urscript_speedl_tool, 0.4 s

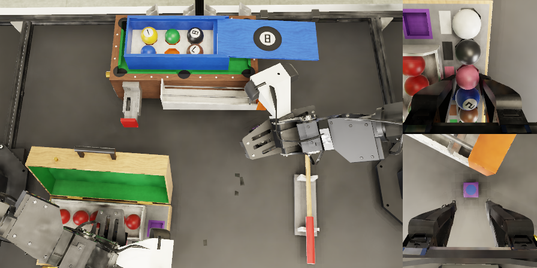R 127 727 252, -17 92 35, 90 0 44, 39. L -162 729 11, 4 100 -1, -7 -1 -100, 28. Camera 782, -1 95 33, 100 1 0

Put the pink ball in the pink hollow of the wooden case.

speedl(in_tool([0.000, 0.000, 0.000, 0.00, 0.00, 0.00]), a=5) # right
rq_move(93) # right
speedl(in_tool([0.001, 0.001, -0.001, 0.00, 0.00, 0.01]), a=5) # left
rq_move(255) # left
